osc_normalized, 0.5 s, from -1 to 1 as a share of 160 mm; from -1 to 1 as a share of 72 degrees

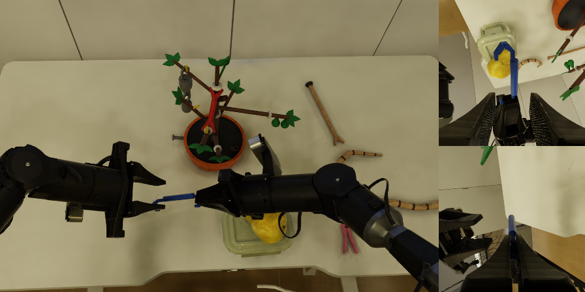R 265 10 220, 12 88 -46, -9 -45 -89, 4. L 262 90 236, 18 -72 -67, 97 3 23, 34. Camera -2 0 855, 50 -2 -86, 1 -100 3

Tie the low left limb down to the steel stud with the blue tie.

[0.002, -0.003, -0.013, -0.074, -0.542, 0.262, 1.00, -0.002, 0.001, 0.002, 0.000, 0.000, 0.000, 0.31]
